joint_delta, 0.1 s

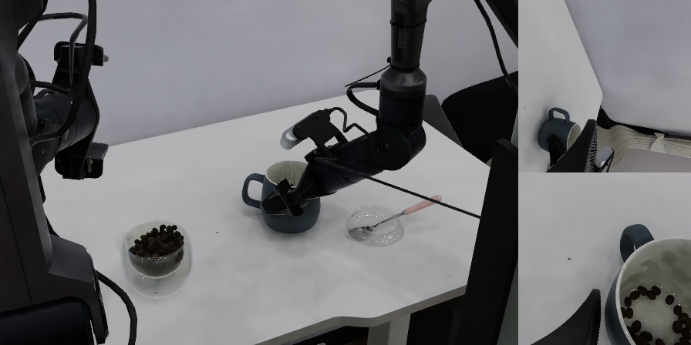R joints 23 137 -42 -3 -52 0, 380 -120 59, 68 35 -64, 47 -88 0, 99. L joints -5 88 -20 35 -50 -104, 337 168 289, 79 -54 -29, 24 -18 96, 99. Camera -435 326 669, 76 -37 -53, -43 -90 0

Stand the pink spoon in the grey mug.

R498478523495497500501 L500500500500500502501
